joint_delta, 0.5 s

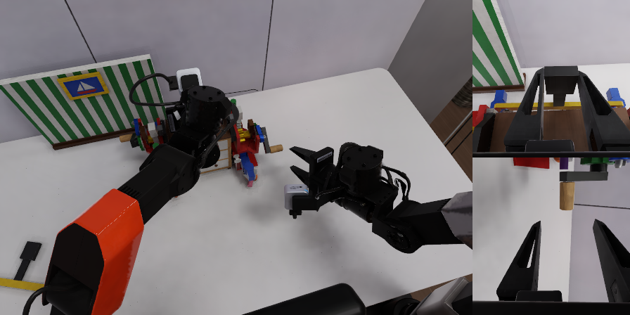R joints 24 94 -24 -46 -2 -80, 355 -183 103, 84 33 -42, 45 -2 89, 45. L joints -44 133 -112 2 39 -13, 516 3 171, 94 -3 -35, -3 -100 -2, 28. Camera 58 25 663, 51 -13 -85, -26 -97 0

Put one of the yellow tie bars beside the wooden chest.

R500500500500500500501 L497487536472498499472
